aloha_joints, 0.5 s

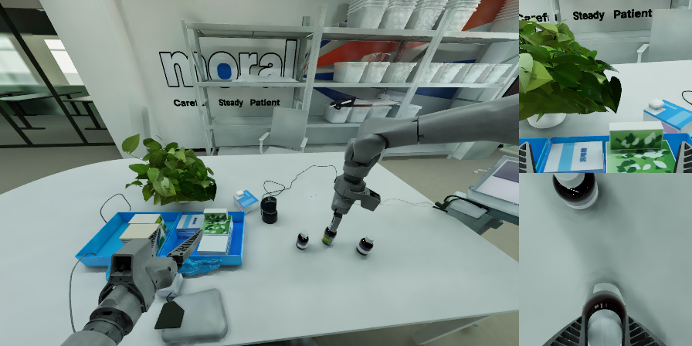R joints 66 -53 -132 -107 -113 62 -29, 470 -289 119, 0 -1 -100, -87 49 0, 30. L joints 127 -3 -9 -164 -4 16 -6, 354 265 231, 95 1 -33, 0 -100 -3, 119. Base. Camera 49 24 658, 83 -1 -55, 0 -100 1
[2.213, -0.060, -0.156, -2.859, -0.075, 0.275, -0.102, 0.99, 1.143, -0.920, -2.304, -1.864, -1.978, 1.088, -0.509, 0.25, 0.000, 0.000, 0.000]

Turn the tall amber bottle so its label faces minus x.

[2.213, -0.060, -0.156, -2.859, -0.075, 0.275, -0.102, 0.99, 1.239, -0.899, -2.490, -1.893, -2.393, 0.714, -0.812, 0.24, 0.000, 0.000, 0.000]
